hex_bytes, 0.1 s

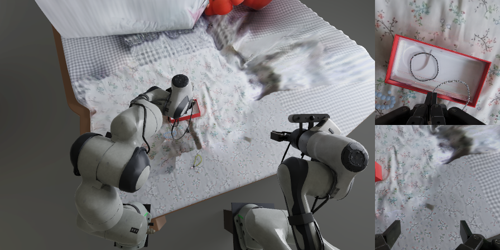R 406 797 262, 1 88 47, 100 -2 2, 88. L 5 1072 475, 7 100 6, 86 -9 50, 3. Camera 1190, 2 94 35, 100 -2 0

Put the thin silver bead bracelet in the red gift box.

80080080080080080000081680C84B800800800FFA
